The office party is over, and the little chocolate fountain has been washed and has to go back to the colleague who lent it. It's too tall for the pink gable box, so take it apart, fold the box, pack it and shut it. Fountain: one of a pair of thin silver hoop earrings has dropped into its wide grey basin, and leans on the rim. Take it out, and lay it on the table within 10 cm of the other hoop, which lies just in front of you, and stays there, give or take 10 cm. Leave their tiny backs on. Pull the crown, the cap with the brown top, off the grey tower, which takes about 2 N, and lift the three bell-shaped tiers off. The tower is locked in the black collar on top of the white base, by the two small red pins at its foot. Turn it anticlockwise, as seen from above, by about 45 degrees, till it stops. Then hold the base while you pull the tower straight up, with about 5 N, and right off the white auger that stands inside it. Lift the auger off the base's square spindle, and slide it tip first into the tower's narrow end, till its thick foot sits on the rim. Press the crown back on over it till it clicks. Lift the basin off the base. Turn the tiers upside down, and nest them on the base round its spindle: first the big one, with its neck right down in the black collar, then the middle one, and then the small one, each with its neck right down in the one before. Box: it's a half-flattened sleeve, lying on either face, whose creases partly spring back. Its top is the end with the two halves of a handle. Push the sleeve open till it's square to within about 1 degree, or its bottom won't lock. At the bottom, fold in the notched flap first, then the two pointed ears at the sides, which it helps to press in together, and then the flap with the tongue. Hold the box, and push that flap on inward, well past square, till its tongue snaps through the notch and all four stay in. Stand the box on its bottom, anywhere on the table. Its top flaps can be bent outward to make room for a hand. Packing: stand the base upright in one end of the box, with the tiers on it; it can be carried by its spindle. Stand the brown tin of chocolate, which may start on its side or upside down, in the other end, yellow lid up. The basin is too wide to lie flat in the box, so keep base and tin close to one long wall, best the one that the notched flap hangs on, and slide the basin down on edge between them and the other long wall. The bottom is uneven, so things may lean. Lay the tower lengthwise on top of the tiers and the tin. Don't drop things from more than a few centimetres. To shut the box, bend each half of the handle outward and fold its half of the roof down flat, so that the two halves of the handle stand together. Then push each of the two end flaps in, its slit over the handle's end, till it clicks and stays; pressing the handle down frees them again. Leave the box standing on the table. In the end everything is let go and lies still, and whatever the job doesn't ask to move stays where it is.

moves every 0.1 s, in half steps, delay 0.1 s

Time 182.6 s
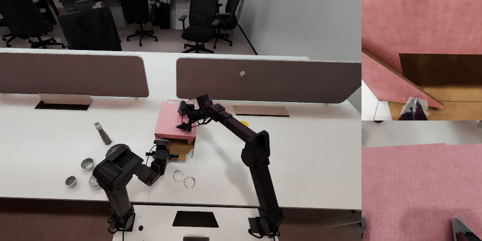C550 R498671397420558517521500598087 L481694372508538592600500492000

R509524499496502493500 L520496429
R509526499496502493500 L520498400
R509524499496502493500 L518500401497494503500
R509524499496502493500 L545506428497492503500
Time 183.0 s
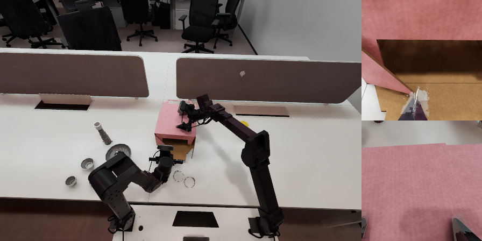C550 R498671397420558517521500598087 L489692356511538592599499489000

R509524499496502493500 L573510453497492503500
R509524499496502493500 L590512471497492503500
R509524499496502493500 L591514477498492506500
R509526499496502493500 L589514481498492508500
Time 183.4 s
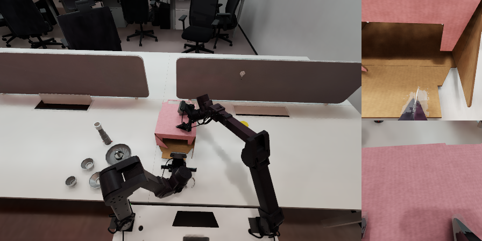C550 R498671397420558517521500598087 L509693351511539592599498490000

R509526499496502493500 L589514481498494508500
R509526499496502493500 L569510508500494506500
R509524499496502493500 L546510533500494506500
R509524499496502493500 L497506549502494507500
